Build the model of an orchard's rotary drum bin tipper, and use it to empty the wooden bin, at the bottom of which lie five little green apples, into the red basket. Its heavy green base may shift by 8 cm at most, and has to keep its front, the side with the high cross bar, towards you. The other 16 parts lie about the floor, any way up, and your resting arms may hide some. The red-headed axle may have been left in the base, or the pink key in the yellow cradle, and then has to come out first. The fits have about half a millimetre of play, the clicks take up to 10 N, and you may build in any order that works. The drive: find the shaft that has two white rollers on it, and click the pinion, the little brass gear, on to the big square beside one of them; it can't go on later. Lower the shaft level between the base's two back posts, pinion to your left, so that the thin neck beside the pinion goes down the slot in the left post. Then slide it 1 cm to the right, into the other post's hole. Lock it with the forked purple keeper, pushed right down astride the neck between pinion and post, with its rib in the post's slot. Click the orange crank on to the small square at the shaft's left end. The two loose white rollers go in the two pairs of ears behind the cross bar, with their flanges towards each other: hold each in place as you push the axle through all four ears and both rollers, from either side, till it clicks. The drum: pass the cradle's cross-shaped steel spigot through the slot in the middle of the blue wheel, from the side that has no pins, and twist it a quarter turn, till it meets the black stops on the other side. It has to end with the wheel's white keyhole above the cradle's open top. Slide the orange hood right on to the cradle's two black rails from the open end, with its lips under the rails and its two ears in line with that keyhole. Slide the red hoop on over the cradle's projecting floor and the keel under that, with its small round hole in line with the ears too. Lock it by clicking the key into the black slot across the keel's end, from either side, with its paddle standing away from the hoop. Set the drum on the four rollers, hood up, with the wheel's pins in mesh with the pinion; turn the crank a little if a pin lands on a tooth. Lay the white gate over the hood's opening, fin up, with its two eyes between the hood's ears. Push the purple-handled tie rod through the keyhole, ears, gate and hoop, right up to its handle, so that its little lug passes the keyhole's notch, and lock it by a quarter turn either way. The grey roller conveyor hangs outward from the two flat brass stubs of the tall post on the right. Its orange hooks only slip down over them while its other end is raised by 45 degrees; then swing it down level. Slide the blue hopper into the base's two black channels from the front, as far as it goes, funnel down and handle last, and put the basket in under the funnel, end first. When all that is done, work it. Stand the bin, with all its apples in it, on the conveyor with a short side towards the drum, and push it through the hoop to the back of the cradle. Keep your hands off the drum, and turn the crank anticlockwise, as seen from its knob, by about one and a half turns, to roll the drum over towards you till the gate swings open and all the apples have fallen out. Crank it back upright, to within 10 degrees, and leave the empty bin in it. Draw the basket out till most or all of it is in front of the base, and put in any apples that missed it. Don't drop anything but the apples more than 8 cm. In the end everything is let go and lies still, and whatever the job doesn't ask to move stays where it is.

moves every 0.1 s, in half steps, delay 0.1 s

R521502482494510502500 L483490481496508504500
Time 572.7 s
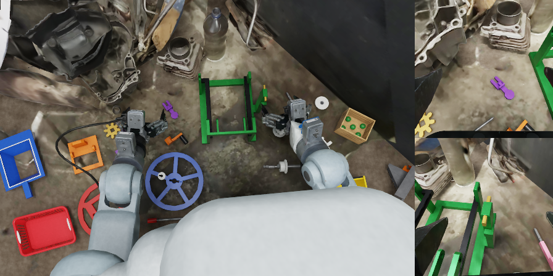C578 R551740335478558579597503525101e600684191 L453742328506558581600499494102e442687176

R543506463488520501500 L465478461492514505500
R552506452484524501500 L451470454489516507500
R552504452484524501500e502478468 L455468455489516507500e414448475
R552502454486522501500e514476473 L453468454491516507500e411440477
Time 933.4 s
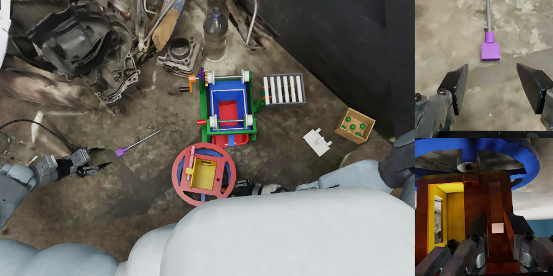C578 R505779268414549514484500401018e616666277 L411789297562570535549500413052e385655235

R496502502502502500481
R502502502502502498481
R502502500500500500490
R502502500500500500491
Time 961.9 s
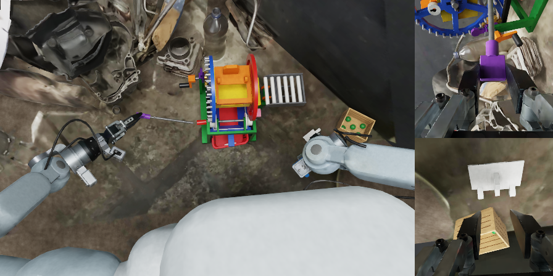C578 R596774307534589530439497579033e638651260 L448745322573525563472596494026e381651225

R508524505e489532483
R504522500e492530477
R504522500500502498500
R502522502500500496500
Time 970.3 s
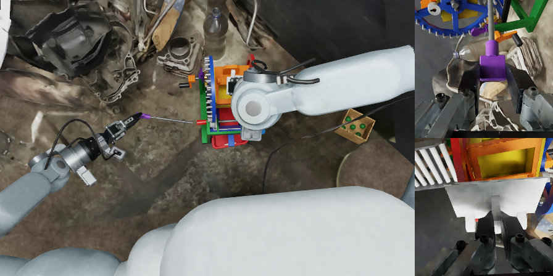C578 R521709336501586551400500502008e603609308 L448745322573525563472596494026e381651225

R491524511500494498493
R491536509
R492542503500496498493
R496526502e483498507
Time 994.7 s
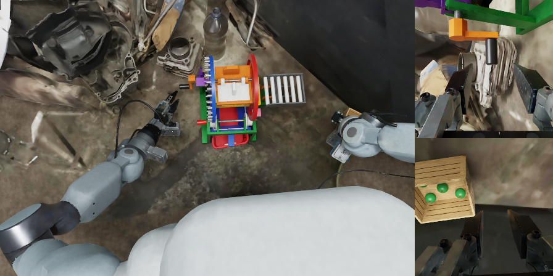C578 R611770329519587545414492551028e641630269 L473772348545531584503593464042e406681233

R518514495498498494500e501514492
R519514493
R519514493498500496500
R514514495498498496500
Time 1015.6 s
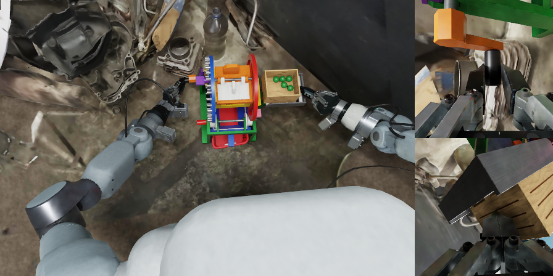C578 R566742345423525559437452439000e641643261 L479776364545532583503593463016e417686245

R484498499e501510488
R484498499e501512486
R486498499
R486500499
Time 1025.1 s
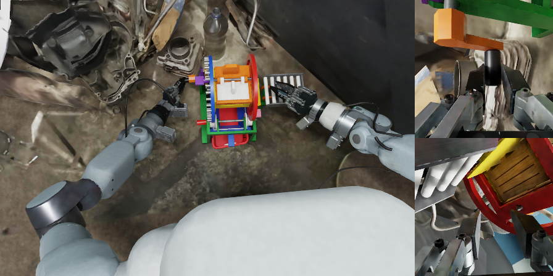C578 R548734344422524558439451438034e642650248 L479776364545532583503593463016e417686245

R516502507
R512500505
R510500505
R510500505
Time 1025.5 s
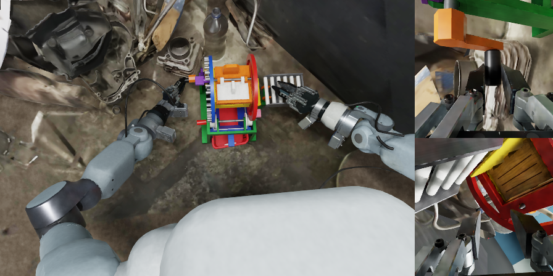C578 R549734344422524558438451438034e642649248 L479776364545532583503593463016e417686245

R508500505
R508500505
R506502504
R504502502
R504502502
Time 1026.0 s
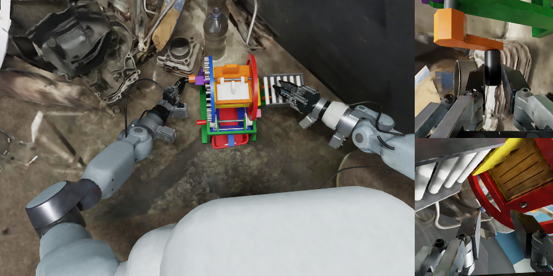C578 R550734344423524559438451438034e643649248 L479776364545532583503593463016e417686245

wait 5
L501502484
L500504470
L503500458
L505496458
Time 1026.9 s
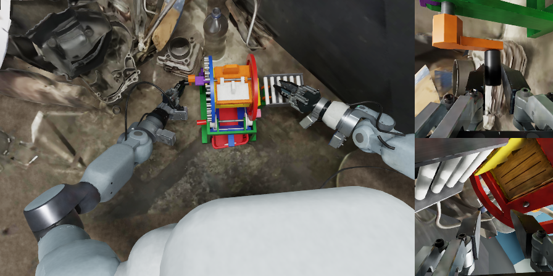C578 R550734345423525559438451439034e643649248 L478777361544532584504593462016e416686243

L507488460
L507482460
L507476464
L508472471
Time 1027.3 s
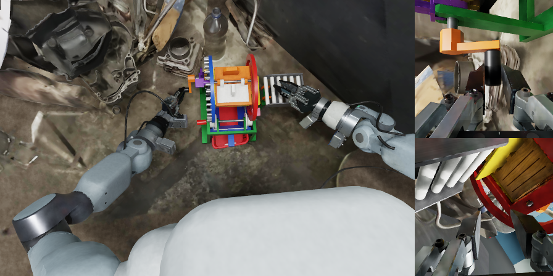C578 R550734345423525559438451439034e643649248 L478774354544532584503593463016e411684238

L508466477
L507462481
L507460486
L507458492
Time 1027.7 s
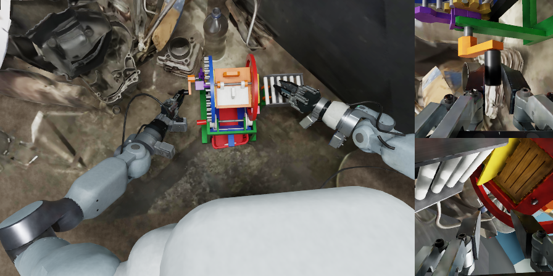C578 R550734345423525559438451439034e643649248 L478768350544533583503593462016e406681234

L506458500
L508456507
L507458515
L506458521
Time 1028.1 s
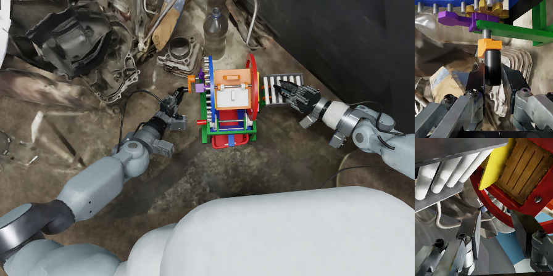C578 R550734345423525559438451439034e643649248 L478762350544533583503592462016e402678233

L506462529
L505462535
L503466542
L501474542
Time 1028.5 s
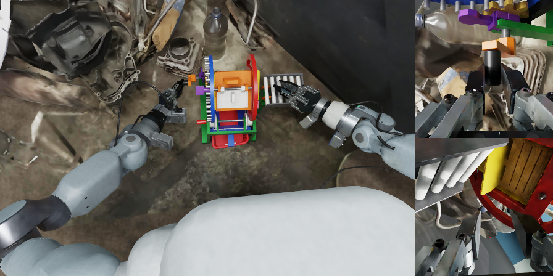C578 R550734345423525559438451439034e643649248 L479756355545533583503592462016e401676235

L501486540
L501492540
L501500540
L501506538e523516518
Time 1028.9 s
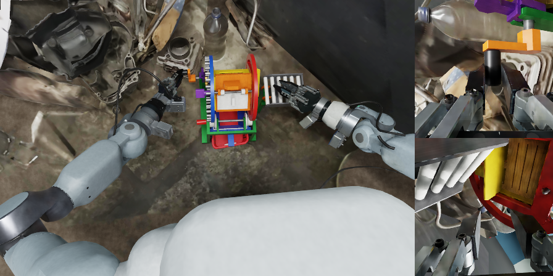C578 R550734345423525559438451439034e643649248 L478754363545533583503593462016e403677239

L499512536e525518516
L499516534
L500522528
L500526524
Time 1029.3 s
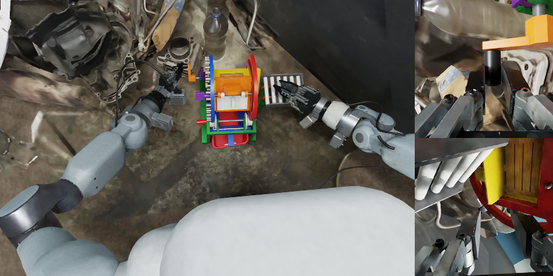C578 R550734345423525559438451439034e643649248 L478757369545533583503592462016e407680242

L501530518
L501532514
L501532508
L500534504
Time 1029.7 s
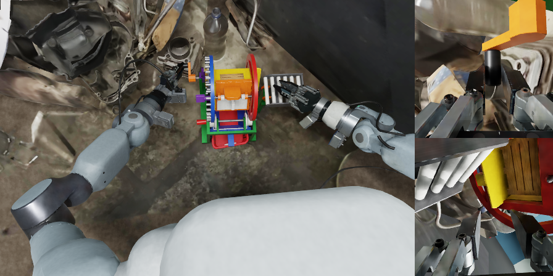C578 R550734345423525559438451439034e643649248 L478765372545533583503592462016e413683246

L500532496
L501532492
L501530486
L500530480
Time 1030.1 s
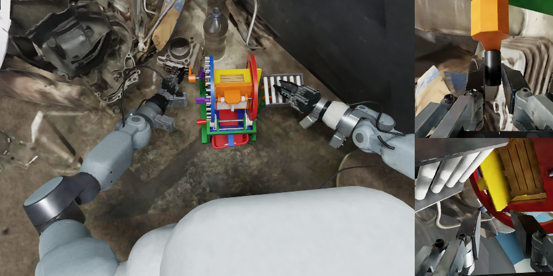C578 R550734345423525559438451439034e643649248 L478771371545532583504593463016e417685247

L498528472
L499528466
L501522462
L501516460
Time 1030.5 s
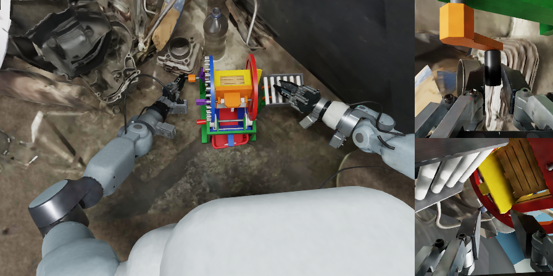C578 R550734345423525559438451439034e643649248 L478776366545532584504593463016e418687245

L503508456
L503502454
L505494456
L505488458
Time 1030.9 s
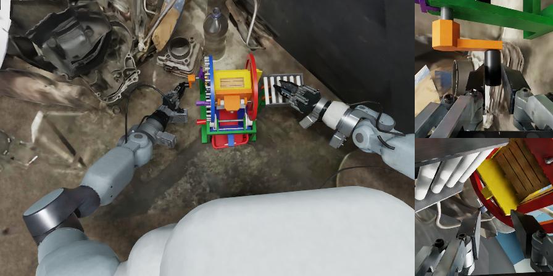C578 R550734345423525559438451439034e643649248 L478777359544532584504593463016e416686241

L505482462
L507476464
L506472470
L506468474
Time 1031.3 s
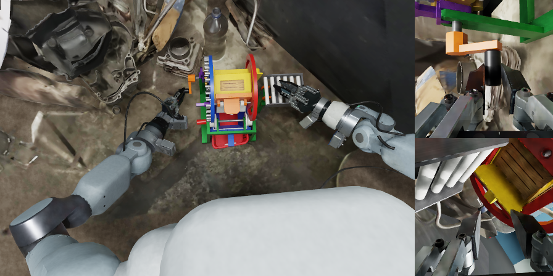C578 R550734345423525559438451439034e643649248 L478773353544532584503593463016e410684235

L507464481
L507462484
L507460492
L506460498
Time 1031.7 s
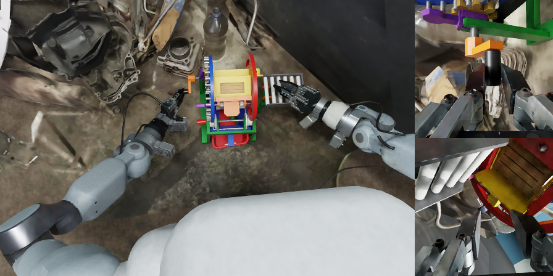C578 R550734345423525559438451439034e643649248 L478766350544532584503593463016e405681232

L506460504
L505460510
L507462519
L506462525e498498502
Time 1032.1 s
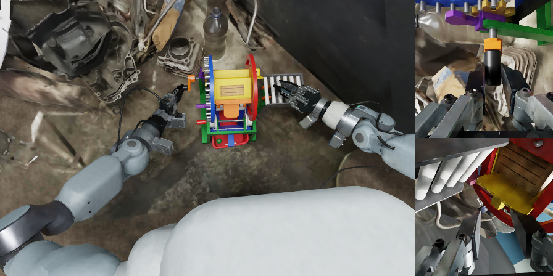C578 R550734345423525559438451439034e643649248 L478760351544533583503592462016e402678232

L506466533e502502506
L503470538
L504482524
L504490520
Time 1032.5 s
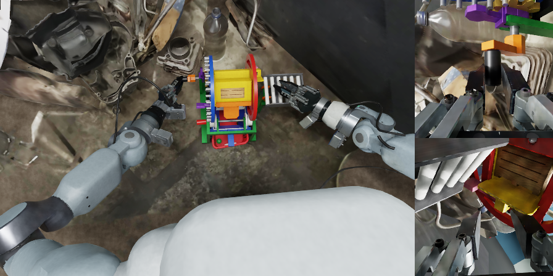C578 R550734345423525559438451439034e643649248 L478755357544533583503592462016e402678233

L504494520
L504494522
L503496516
L503498514
